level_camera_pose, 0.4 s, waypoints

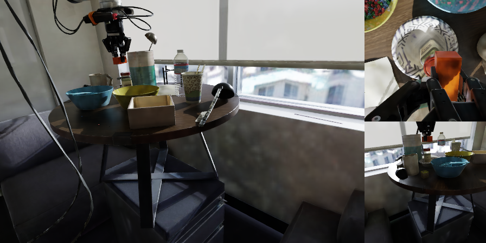R -279 59 939, 1 100 1, -93 0 36, 29. Camera 227, -2 36 93, 100 5 0
R430515485501600501407500536029

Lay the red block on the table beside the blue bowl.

R421522447500600500407500536000
